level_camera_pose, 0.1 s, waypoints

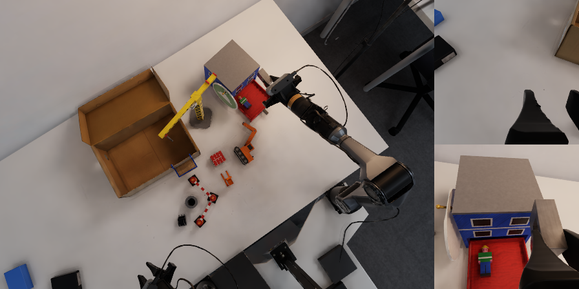R 177 902 364, -46 54 70, 78 -13 61, 22. L -211 880 -240, -67 62 42, 54 2 84, 35. Camera 1088, 0 99 16, 100 0 0
R544726341454554570578487561022 L447720190433562542554502584035

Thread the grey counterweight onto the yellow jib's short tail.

R541718341452554569578489562000 L447720190434563541554501584036
